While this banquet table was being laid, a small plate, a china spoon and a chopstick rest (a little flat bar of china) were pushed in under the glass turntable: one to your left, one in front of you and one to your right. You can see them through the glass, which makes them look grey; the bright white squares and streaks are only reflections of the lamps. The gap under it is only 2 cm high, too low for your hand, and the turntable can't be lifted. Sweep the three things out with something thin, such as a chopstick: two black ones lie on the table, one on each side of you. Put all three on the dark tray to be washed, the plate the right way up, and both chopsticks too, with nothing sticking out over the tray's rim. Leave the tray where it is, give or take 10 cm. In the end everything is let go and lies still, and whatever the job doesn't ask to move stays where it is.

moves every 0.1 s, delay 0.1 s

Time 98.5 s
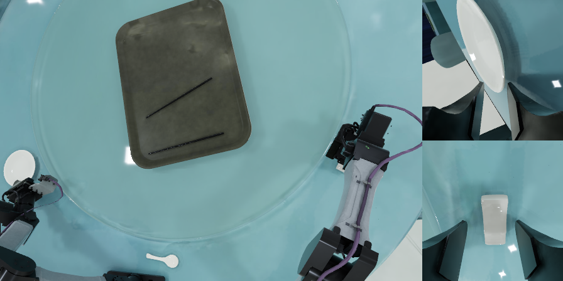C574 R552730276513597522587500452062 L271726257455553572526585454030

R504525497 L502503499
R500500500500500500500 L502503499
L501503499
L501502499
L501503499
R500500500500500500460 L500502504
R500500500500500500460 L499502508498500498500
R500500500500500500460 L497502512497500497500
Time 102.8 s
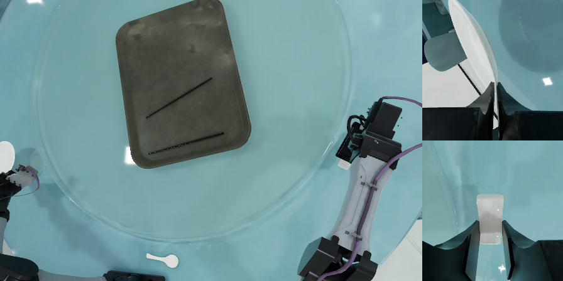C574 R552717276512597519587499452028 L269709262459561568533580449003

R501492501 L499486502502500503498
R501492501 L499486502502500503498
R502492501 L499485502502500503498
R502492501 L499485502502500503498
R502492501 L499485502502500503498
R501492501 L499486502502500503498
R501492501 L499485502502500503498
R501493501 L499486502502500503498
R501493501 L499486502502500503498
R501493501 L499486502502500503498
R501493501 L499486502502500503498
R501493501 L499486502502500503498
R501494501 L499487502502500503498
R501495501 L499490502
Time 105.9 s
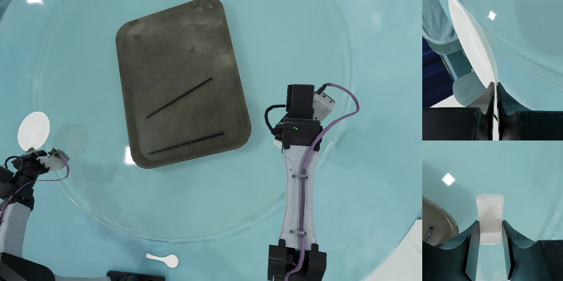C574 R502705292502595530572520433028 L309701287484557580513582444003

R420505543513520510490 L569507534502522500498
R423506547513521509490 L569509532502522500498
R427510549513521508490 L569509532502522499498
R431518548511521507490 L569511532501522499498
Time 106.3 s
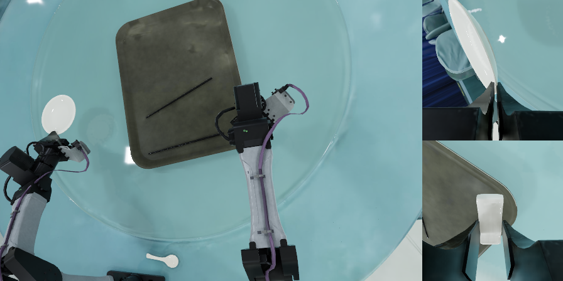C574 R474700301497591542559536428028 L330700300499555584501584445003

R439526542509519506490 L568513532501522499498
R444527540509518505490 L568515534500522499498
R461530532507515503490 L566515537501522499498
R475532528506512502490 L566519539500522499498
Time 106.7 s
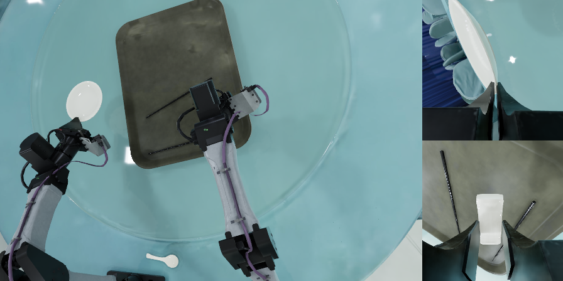C574 R454702308498587549547544424028 L351697310516552584490585449003

R490538521504509501490 L566524537499522498498
R495541519503507500490 L567527536498522498498
R499545516502505499490 L566527533497521498498
R500549513501504498490 L564528531496521498498
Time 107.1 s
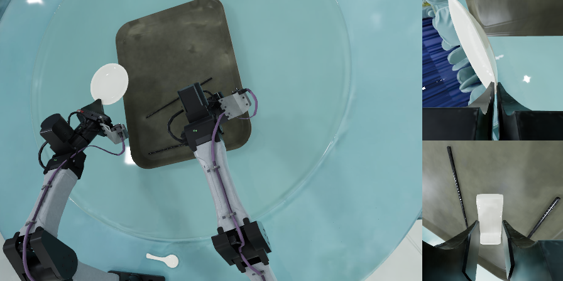C574 R451705310499586552541547422028 L371697323531549581480587455003

R501552512501503498490 L562532527495521498498
R501552511 L559537525494520499498
R501543512 L545546516492516499498
R500534512 L533552508491513499498
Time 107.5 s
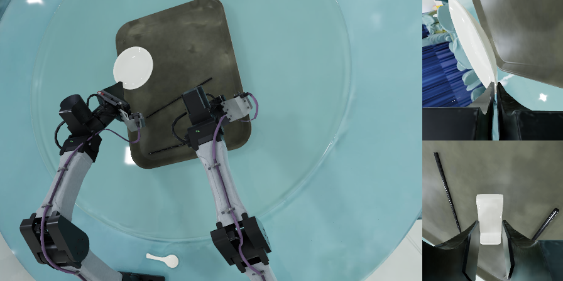C574 R451712310500586551541546421028 L387696333543547577473588461003

R500529512501502499514 L519556500491509499498
R501530509500502498514 L512556498492507499498
R501522503500501498513 L508555498493506499498
R501512498 L505554497494505499498
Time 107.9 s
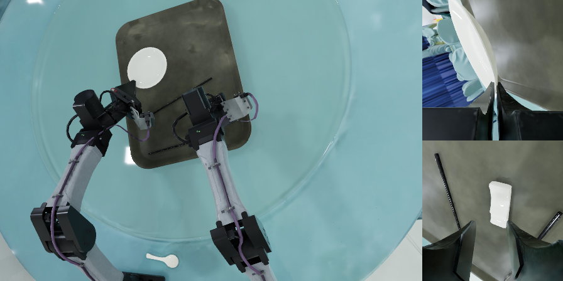C574 R451713311500585552540548422040 L393703335547549573471587460003

R505496495500502498500 L504555497495505499498
R508477493501503498500 L505557496496505499498
R531472478501509498507 L505560495495505499498
R552473465502515498507 L505562493495505499498
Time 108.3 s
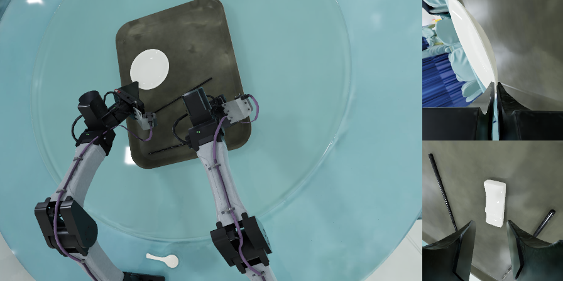C574 R452710308501586550540546420043 L393708336547549573471587460003

R568482454502519498510 L505555493494505499498
R577488460504522499506 L505546493495505499498
R577494466506522499510 L505539493495505499516
R574498466506522499507 L505536493496505499516
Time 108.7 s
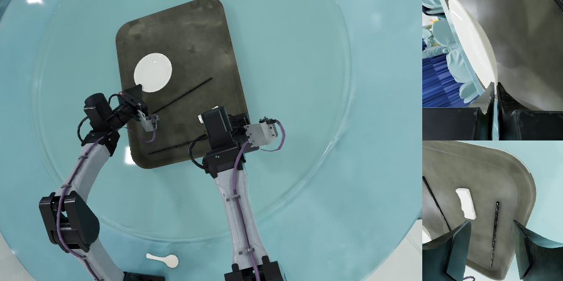C574 R472703291510588547527543414054 L393713336547549573471587460004

R571497464505521499510 L500536486495505499513
R571495464505521498506 L495538479493505499500
R572495462505520498508 L492537471491505498500
R573498460504520497505 L489527469492504498500
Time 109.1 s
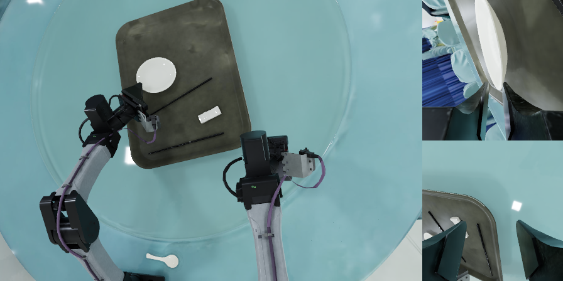C574 R497700275521587545505545411066 L393716334549549572470587461018

R573500458503520497500 L486502471495503499500
R571500458502519497500 L486482473497503499500
R565502459501516497500 L489479476496504499500
R559504460499514498500 L492490475493504498500
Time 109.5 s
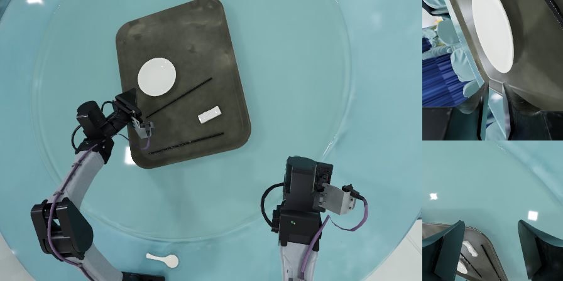C574 R522696261532585542484549414069 L389704331548545575470589466018

R546507466498509499500 L496516476488504498500
R536510472497506500500 L498534479486504498500
R518513482496501500500 L500542481485503498500
R506514490496498501500 L500540483486503498500
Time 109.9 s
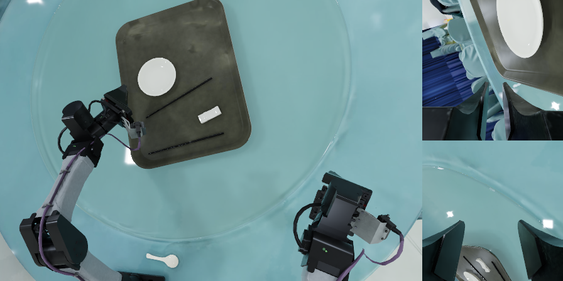C574 R536694252539584539473550418069 L388699329549545575469589467018

R498515495496497501500 L499539484487503498500
R498514495496497501500 L499538484488503498500
R499514495496498501500 L499537485488503498500
R499514495496498501500 L499537485488502497500
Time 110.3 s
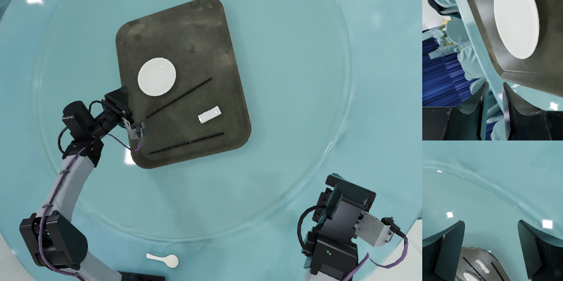C574 R536694252538584539474550417069 L388699328549545575469589466018

R499514496497498500500 L499537485488502497500
R499514496497498500500 L499537485488502497500
R500514496497498500500 L499537485488502498500
R500512497497498500500 L499537485488502498500
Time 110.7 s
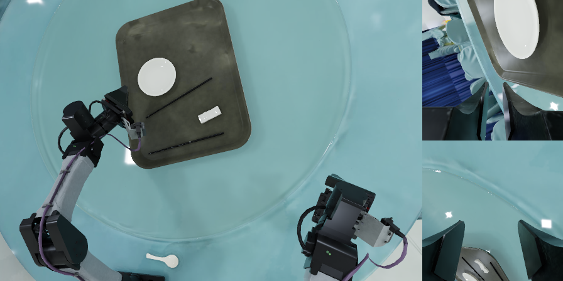C574 R536694252538584538474549417069 L388699328549545574469589466018

R500512497497498500500 L499536486488502498500
R500512497497498500500 L500534486489502498500
R500512497497498500500 L500534487489502498500
R500512497497498500500 L499533487490502498500
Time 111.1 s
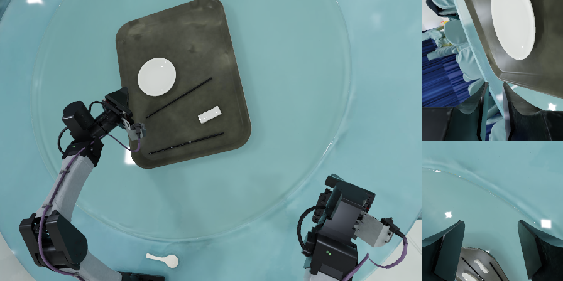C574 R536695252538584538475549417069 L388700328549546574469589465018

R500511498 L499533487490502498500
R501507500 L499533487490502498500
R502504502 L499533488490502498500
R502503503 L499533488490502498500
